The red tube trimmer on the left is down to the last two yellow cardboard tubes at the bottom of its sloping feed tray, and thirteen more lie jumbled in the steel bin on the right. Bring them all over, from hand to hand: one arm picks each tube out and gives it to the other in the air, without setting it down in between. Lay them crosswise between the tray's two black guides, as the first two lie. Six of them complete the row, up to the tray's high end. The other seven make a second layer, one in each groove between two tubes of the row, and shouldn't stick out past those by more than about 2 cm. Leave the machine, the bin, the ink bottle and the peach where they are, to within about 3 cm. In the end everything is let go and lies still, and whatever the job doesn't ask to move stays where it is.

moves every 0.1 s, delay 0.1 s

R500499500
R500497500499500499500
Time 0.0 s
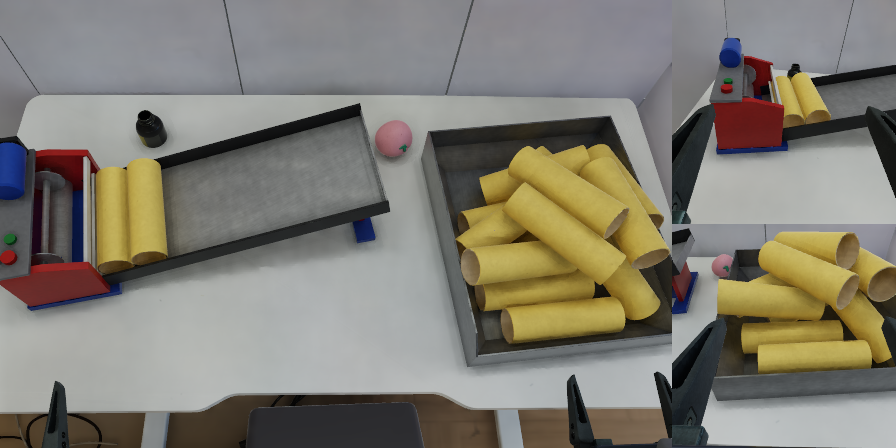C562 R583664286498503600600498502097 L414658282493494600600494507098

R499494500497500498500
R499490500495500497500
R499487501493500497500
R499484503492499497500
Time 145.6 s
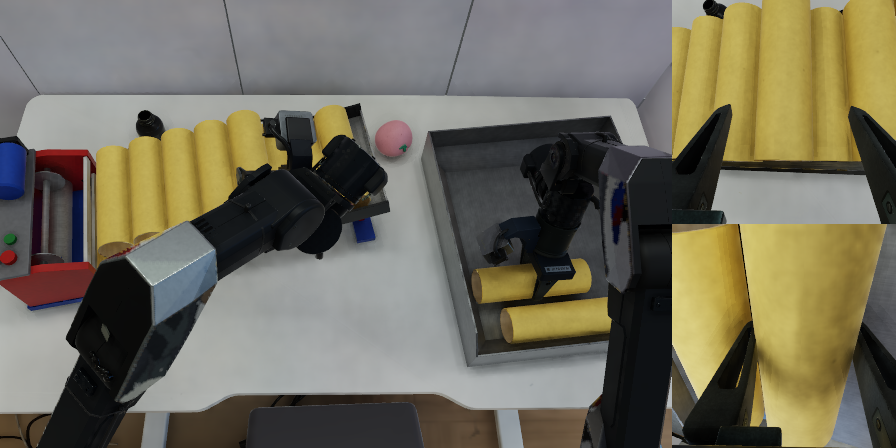C562 R580708332497595470490529595054 L480664356466557575594529521077

R500473501 L515489489503502497500
R496474502502504502490 L516491489503502497500
R492468500501508503490 L518491486505501496500
R495475501502506502490 L516494488504502498500
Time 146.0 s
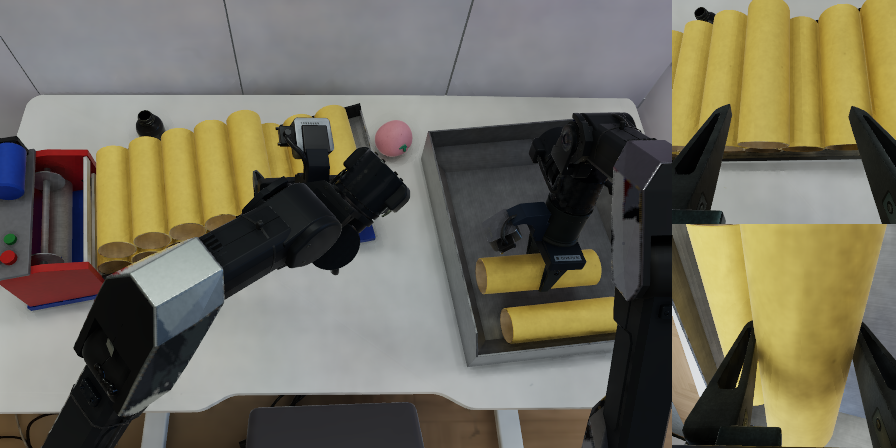C562 R578697332494595471493529595054 L486659352470553579595523521077

R491475504503508503490 L518496487503502498500
R484471505502514505490 L519495485505501497500
R488478506502509503490 L516497488504502498500
R485479508502508503490 L518500486503503498500
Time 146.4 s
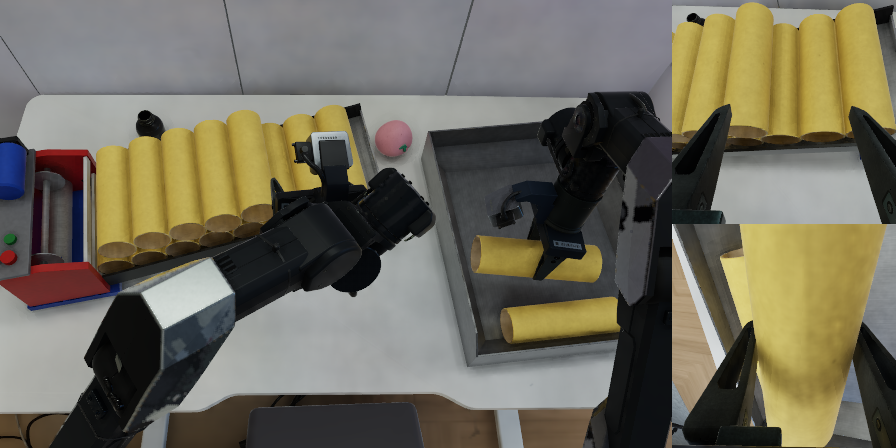C562 R574688333486595474506527596054 L493656347473549583596517521077

R477477509501513505490 L519499485505502497500
R483484508502509504490 L516501487503502498500
R483487507502509503490 L517503486503502498500
R477485508501514505490 L518503485505501497500
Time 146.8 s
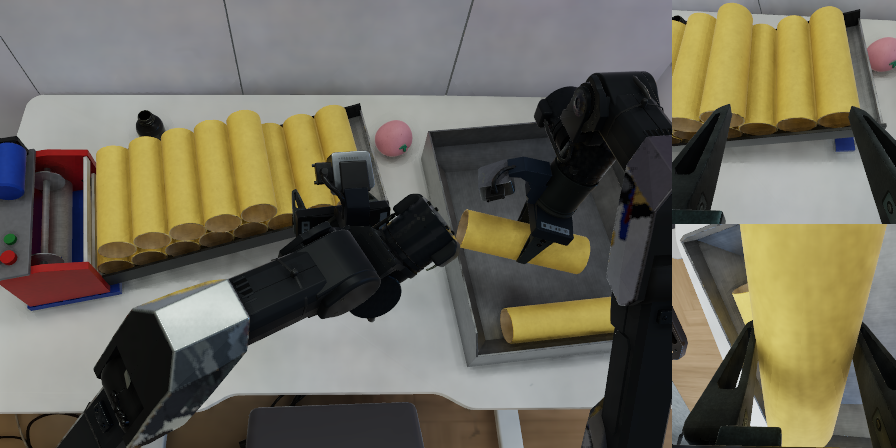C562 R566680336476595478521527594054 L499655342476544586597511521077

R471482511503515506490 L523504480505503497500
R472483512503515505490 L525503479505503497500
R472482512503515506490 L523503481505502497500
R471481514503515506490 L524504482506503497500
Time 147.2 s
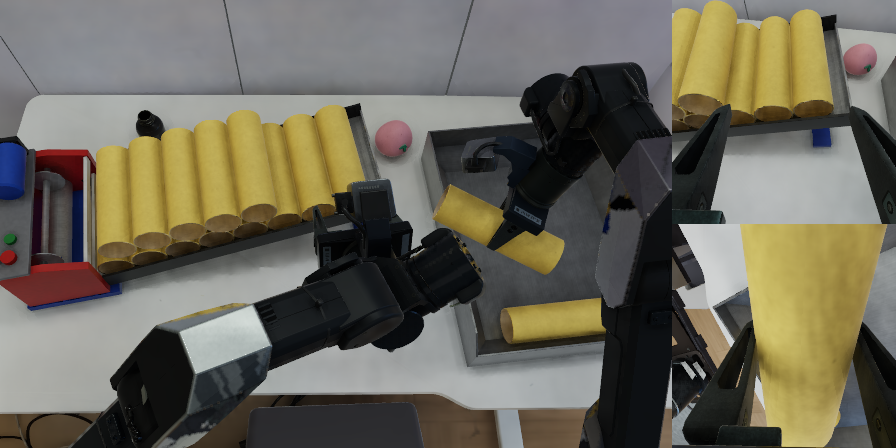C562 R556675339466593485539529588054 L507655336480539590598505520077

R473482514503515506490 L525502483506503496500
R474483514504514506490 L526500484506502495500
R478485512503515506490 L524503487505502497500
R480484511503515506490 L522503490505503497500
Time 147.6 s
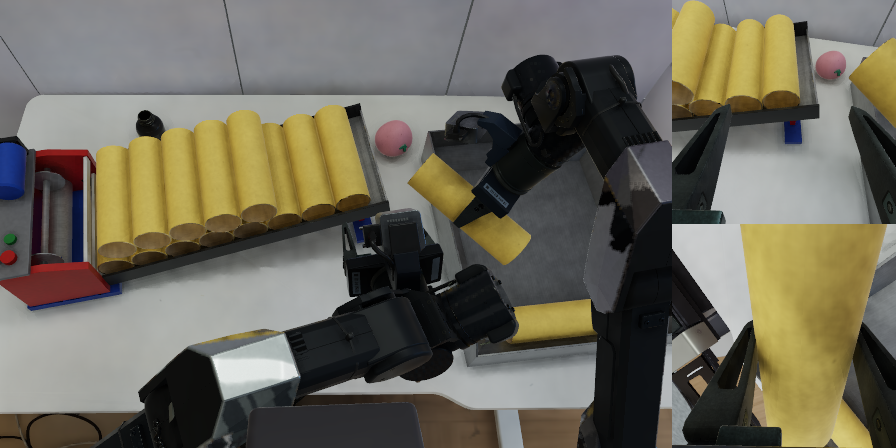C562 R546670345457590496556531577054 L516655331483531594598498518077

R484483512503515506490 L525499495506502496500
R486484514503514506490 L528496499506502496500
R492488509503509504490 L521500500503502499500
R493489507503509504490 L518502501503501498500
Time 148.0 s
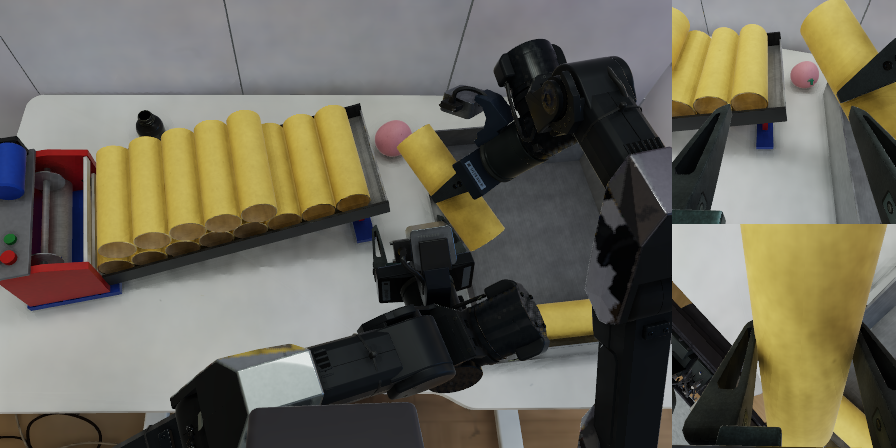C562 R539664350450586509569533564054 L526654330487524596598491515077

R492489507502513505490 L518501502505501498500
R494491504502508503490 L514503501503502499500
R495492502502508503490 L511502501503502498500
R496493505502511504490 L510500502504501497500
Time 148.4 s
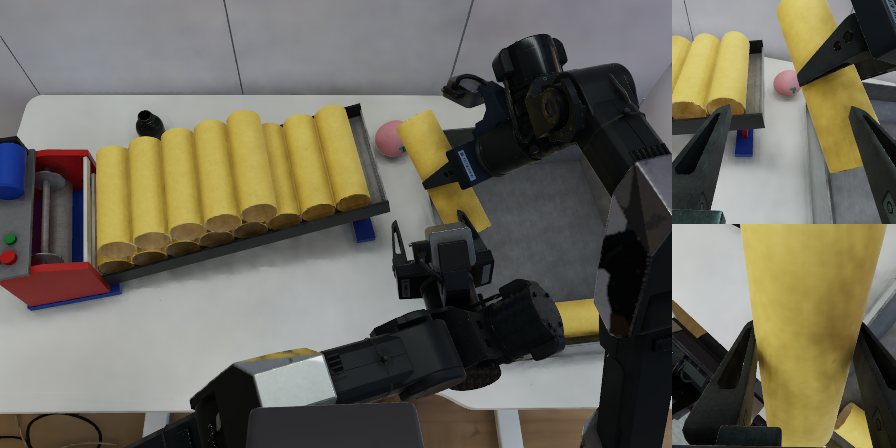C562 R537662352448584517576536554054 L530653332489519597598487514077

R497493503502509504490 L508500501504501497500
R497493502502509503490 L507499502504501498500
R496494502502510503490 L506501502504501498500
R496493502502509503490 L506503503504501498500
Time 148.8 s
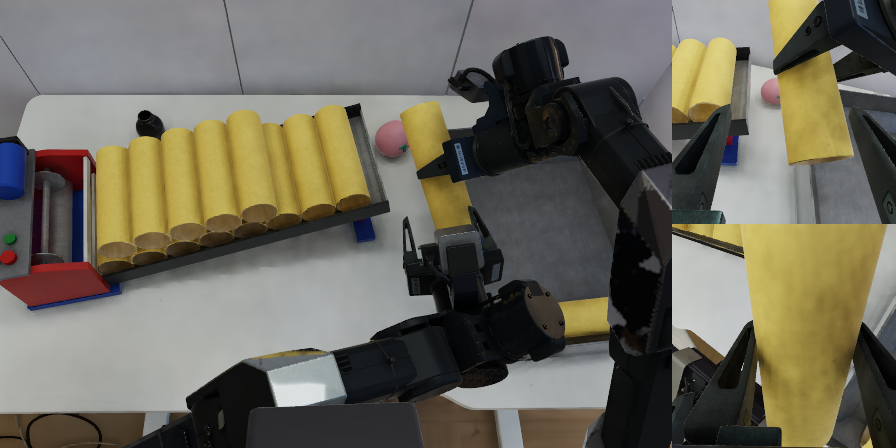C562 R535660354446580525581541542054 L534653333491514599598483512077

R496493502502507503490 L505504504503501499500
R496494503502506502490 L504504505
R497495501501504501490 L503503504501501500500
R498496500 L501502503
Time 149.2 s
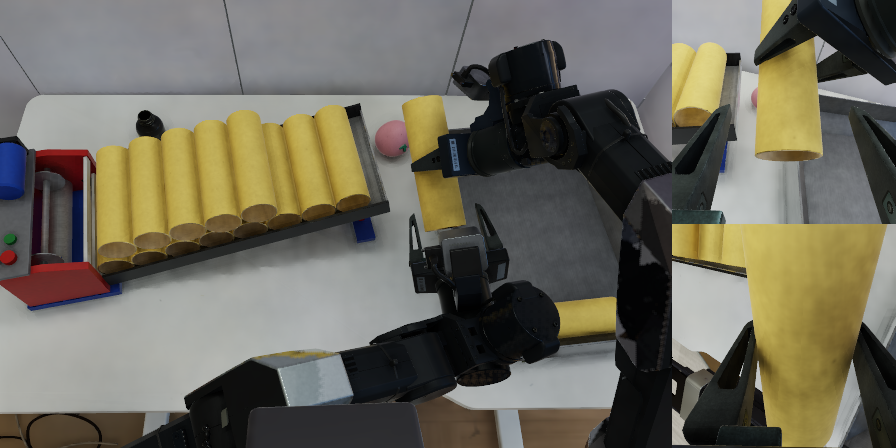C562 R533659355446578531583543534054 L536652334492509599597479510077

R500497500 L500503501
R501497500 L500503500
R501497500 L500502500
R501497500 L500502501
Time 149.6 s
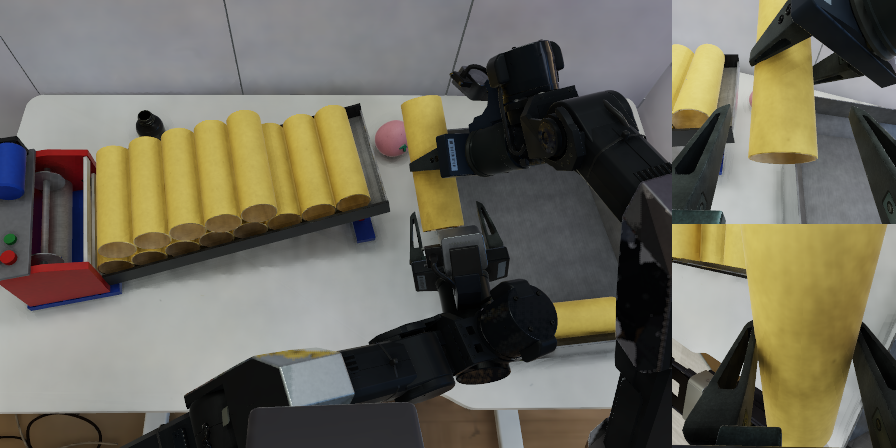C562 R533659355446578532583543534054 L536653334492509599597480509077

R500497500
hold
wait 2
L499504507
L499508514
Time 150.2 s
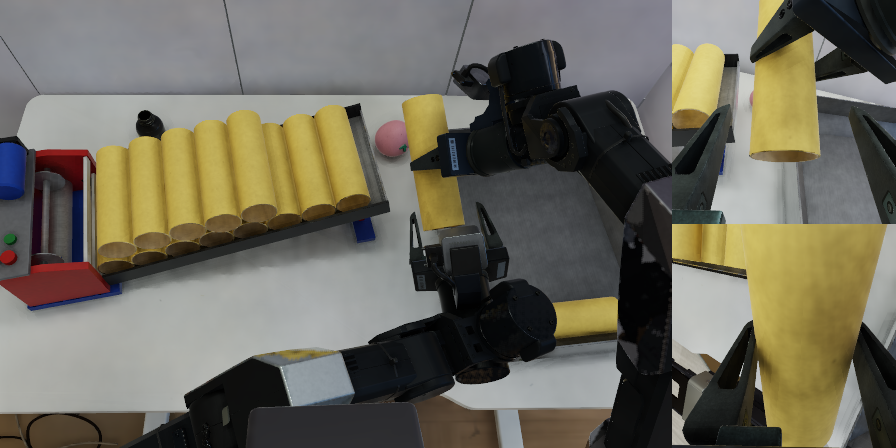C562 R533658355446578532584543534054 L536653335493509599598480509077

L498511520
L500515520
L501514517
L501513515
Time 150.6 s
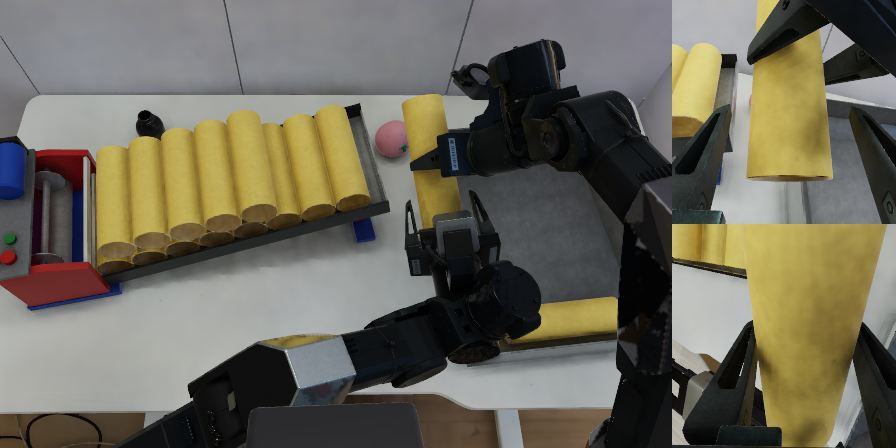C562 R533658355446578532584543534054 L535657342493510599598481509077

L501507511500500499492
L501504509500500499492
L501502504500500499468
L500500502500500499472
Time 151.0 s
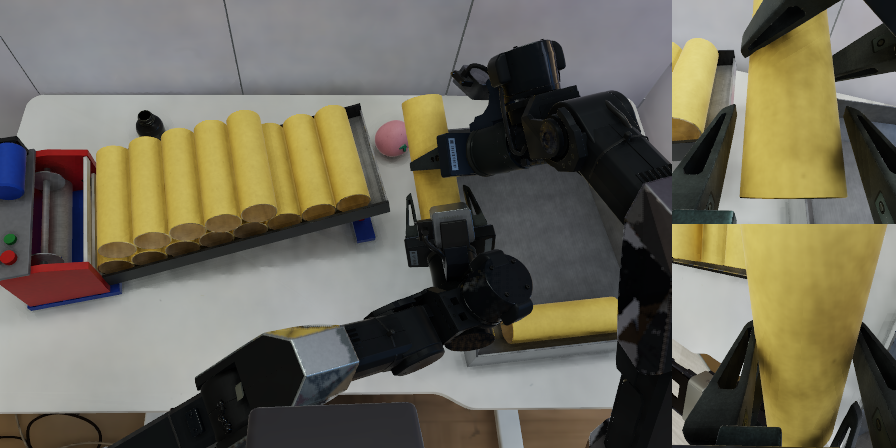C562 R533658355446578532584543534054 L536661346493510599598481509057

L501499500500500499485
L500500500500500500488
L500499500500500500488
L500499500500500500488
R500500500500500500523
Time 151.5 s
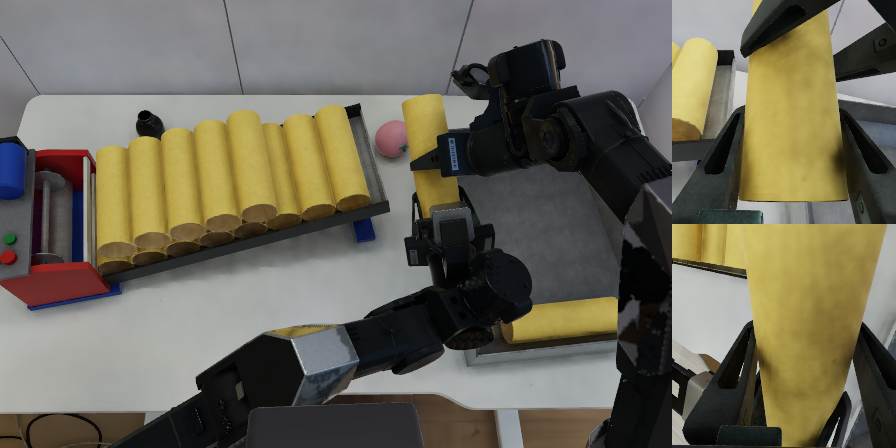C562 R533658355447578532584543534054 L536661346493510599598481509054

R500500500500500500523
R505493497500500500515
R510486495
R518480492501499500500
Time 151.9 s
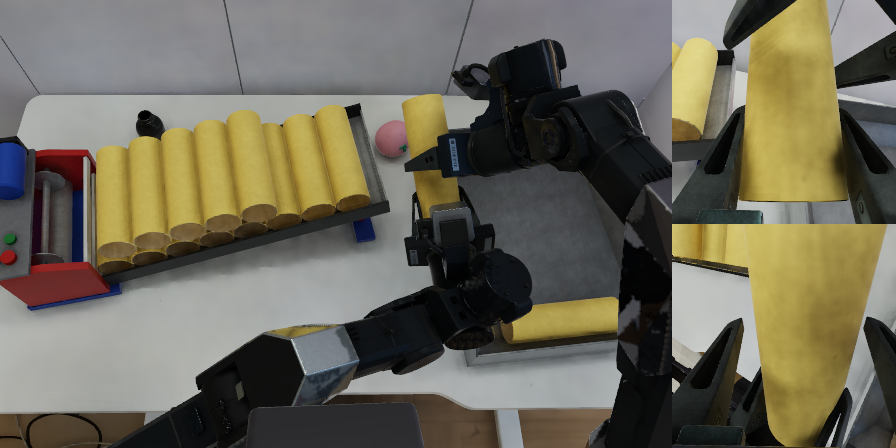C562 R534656353447579531584543535075 L536661346493510599598481509054

R525478491501499500500
R535491489499496498500 L493500503
R538503488498492496500 L485500507498500501490
R538514488495490495494 L478501510496499504490
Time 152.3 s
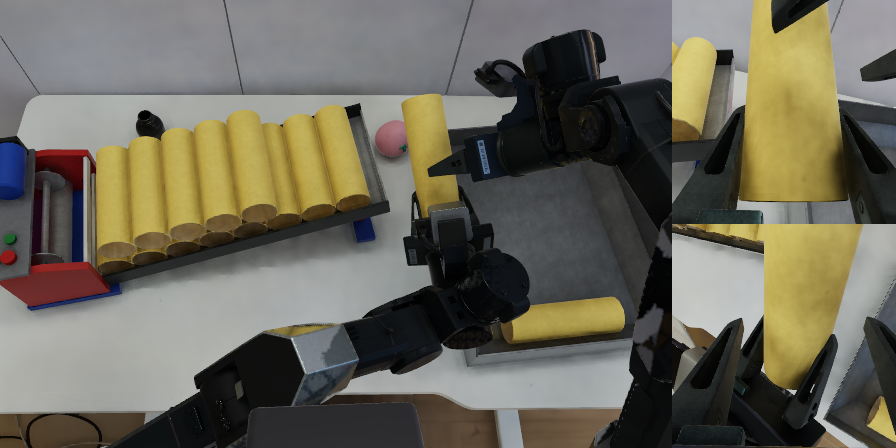C562 R542652347446580526580539545075 L534662347493511599598482508054

R536519490495489495494 L476496510496498503490
R534523491494489494500 L476497509495498504490
R533524489494489494500 L477498509495498505490
R533525490495488495500 L477498510495498504490
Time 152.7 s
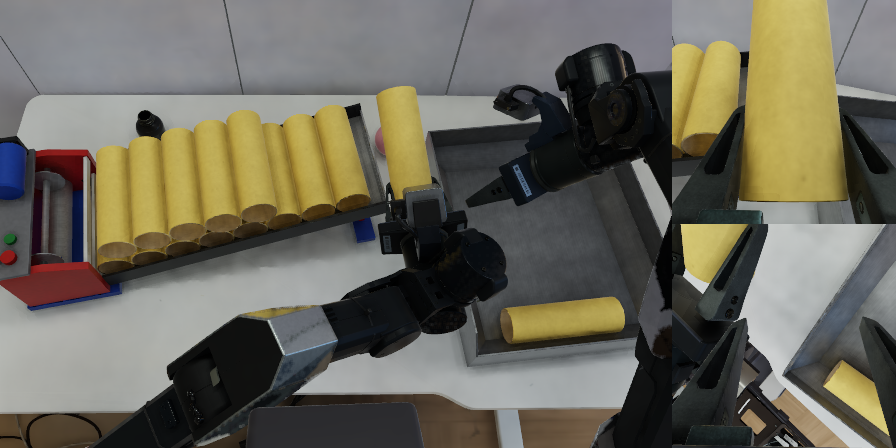C562 R552658343449585512573536558070 L526661350491517598599487511054

R534525489495488494500 L477498510495499504490
R534526489494489494500 L476498509495498504490
R532526488494488494500 L476498509495498504490
R532526487494488494500 L477499509495498504490
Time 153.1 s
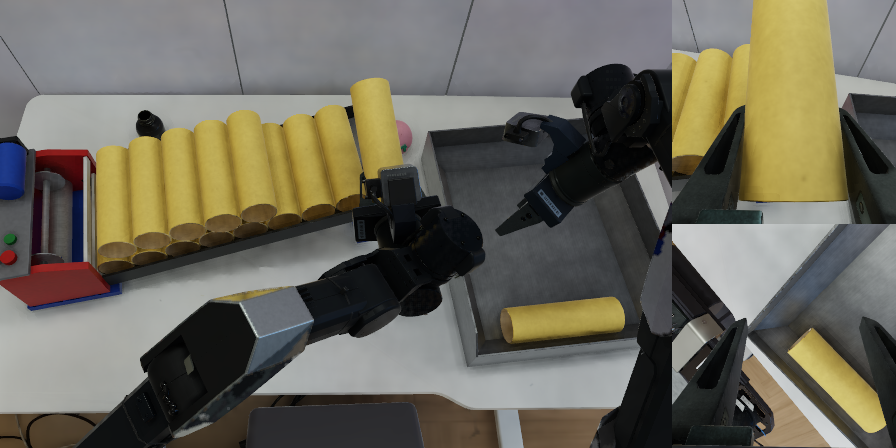C562 R562667338456590498561532573070 L517661354488523597599493514054

R532526486494488494500 L476499510495498504490
R532525486494488494500 L476499510495498504490
R532525486494488494500 L476498509495498504490
R530524487494488494500 L476498509495498504490
